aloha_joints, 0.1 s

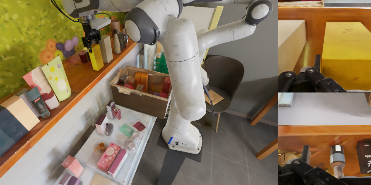R joints -5 -63 -6 -160 -3 127 -8, 353 -362 590, 51 -2 -86, 1 100 -1, 88. L joints 20 19 -43 -90 13 104 -26, 611 122 524, 0 0 -100, 0 100 0, 72. Camera 15 787 932, 29 -67 -68, -92 -39 0
[0.347, 0.325, -0.756, -1.568, 0.219, 1.812, -0.455, 0.83, -0.084, -1.106, -0.101, -2.787, -0.054, 2.221, -0.148, 1.00]

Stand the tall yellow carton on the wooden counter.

[0.345, 0.325, -0.757, -1.542, 0.215, 1.784, -0.451, 1.00, -0.084, -1.106, -0.101, -2.787, -0.054, 2.221, -0.148, 1.00]
